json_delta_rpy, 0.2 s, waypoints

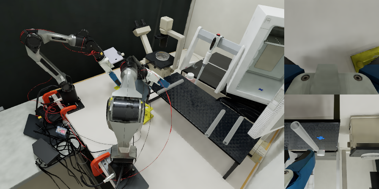R 366 -115 215, 74 -1 -67, 2 100 1, 41. L 287 209 70, 50 -18 -85, -21 -97 8, 142. Camera -196 -567 761, 51 54 -67, 77 -63 7

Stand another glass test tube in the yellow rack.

{"right": {"position": {"x": 6.5, "y": -1.9, "z": -13.1}, "rotation": {"roll": -0.1, "pitch": 1.3, "yaw": 0.0}}, "left": {"position": {"x": -8.0, "y": 3.8, "z": -7.8}, "rotation": {"roll": 1.0, "pitch": 1.8, "yaw": -0.5}}}
